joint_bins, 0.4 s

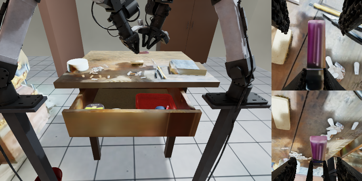R joints 34 119 107 -71 -25 104, 314 -100 129, -15 41 -90, -94 -35 -1, 50. L joints -55 122 102 -40 6 11, 291 -47 107, 20 -47 -86, -93 -38 0, 21. Camera -411 -3 286, 86 -6 -50, -5 -100 2

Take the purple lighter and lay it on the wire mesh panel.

128 128 128 128 128 128 137 128 128 128 128 128 128 38
